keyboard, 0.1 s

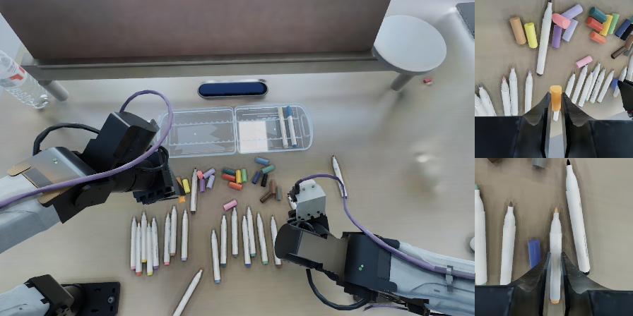R 153 628 46, -15 86 48, 96 2 26, 11. L -121 544 127, 37 89 26, 89 -42 19, 11. Camera 646, 1 94 35, 100 -1 0

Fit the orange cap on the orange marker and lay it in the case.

R> r5 i1 j2 x11 L> x11
